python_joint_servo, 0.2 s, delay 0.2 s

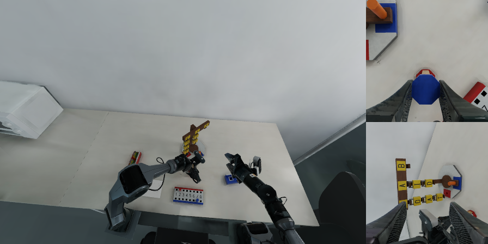R joints 10 52 -28 58 20 19, 270 -192 248, 78 43 -46, -35 -30 -89, 61. L joints -45 114 -68 -5 32 2, 268 -29 68, 21 -25 -94, -76 -65 0, 38. Camera -56 18 917, 63 4 -78, 10 -100 2
right.servo_j([0.177, 0.905, -0.486, 1.020, 0.354, 0.324])
right.gripper.move(0.061)
left.servo_j([-0.779, 1.982, -1.195, -0.090, 0.553, 0.040])
left.gripper.move(0.038)

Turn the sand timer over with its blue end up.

right.gripper.move(0.062)
left.servo_j([-0.777, 1.986, -1.198, -0.104, 0.558, 0.051])
left.gripper.move(0.062)
